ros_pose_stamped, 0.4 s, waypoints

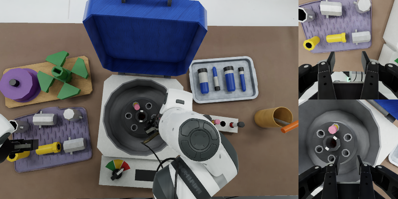R 490 -37 196, 19 13 -97, 56 -83 0, 38. L 400 359 272, -1 0 -100, 7 -100 0, 51. Camera 444 9 851, 16 -2 -99, 0 -100 2
right_pose: {position: {x: 0.4899, y: -0.0370, z: 0.1957}, orientation: {x: -0.949, y: -0.292, z: -0.109, w: 0.036}}
right_gripper: {position: 0.0382}
left_pose: {position: {x: 0.4002, y: 0.3586, z: 0.2724}, orientation: {x: -0.999, y: -0.037, z: 0.003, w: 0.002}}
left_gripper: {position: 0.0510}

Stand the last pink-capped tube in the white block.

right_pose: {position: {x: 0.5170, y: 0.0297, z: 0.1728}, orientation: {x: -0.966, y: -0.235, z: -0.106, w: 0.024}}
right_gripper: {position: 0.0379}
